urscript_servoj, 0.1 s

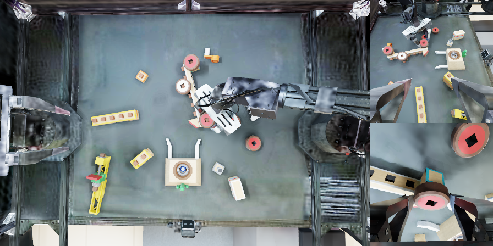R joints -14 13 17 18 55 119, 39 -58 70, -23 15 -96, -78 -62 9, 51. L joints -1 -61 40 0 58 -1, 0 252 307, -1 -78 -62, -100 2 0, 60. Camera -1 1 700, 4 2 -100, 1 -100 -2
servoj([-0.2440, 0.2217, 0.2916, 0.3147, 0.9652, 2.0843]) # right
rq_move(41) # right
servoj([-0.0109, -1.0574, 0.7064, 0.0073, 1.0146, -0.0109]) # left
rq_move(2) # left

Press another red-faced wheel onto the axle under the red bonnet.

servoj([-0.2543, 0.2237, 0.2863, 0.3405, 0.9805, 2.0731]) # right
rq_move(213) # right
rq_move(0) # left
